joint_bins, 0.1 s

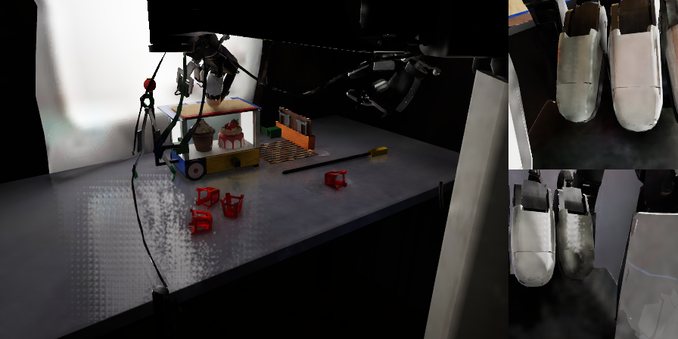R joints -41 -15 31 11 -19 96, 369 -223 212, 97 26 -1, 1 -1 100, 26, tips 41 96 68, 43 43 73, 27 74 5, 41 73 -7, 56 69 -19. L joints 6 -83 94 136 -25 -50, 565 42 163, -29 -23 -93, 58 -81 3, 0, tips 35 -86 69, 35 -59 71, 19 -74 13, 33 -75 -3, 47 -74 -14. Camera -288 583 412, 73 -56 -38, -61 -79 0

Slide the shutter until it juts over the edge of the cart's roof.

128 128 128 128 128 128 61 128 128 128 128 128 128 128 128 128 128 128 128 128 128 128 128 130 125 130 129 126 0 128 128 128 128 128 128 128 128 128 128 128 128 128 128 128
